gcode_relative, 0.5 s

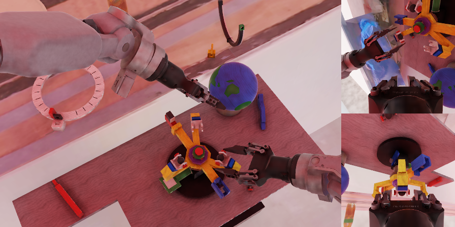R 413 -42 63, 19 81 -56, -97 24 3, 52. L 507 -8 156, -4 -80 -60, 59 47 -66, 24. Camera 99 29 882, 45 8 -89, 18 -98 0

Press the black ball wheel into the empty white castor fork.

T1 G91 G1 X-8.8 Y-49.0 Z20.8 A-3.8 B-0.6 C2.0 S53.0
T2 G91 G1 X46.5 Y59.5 Z11.0 A0.0 B0.0 C0.0 S24.9
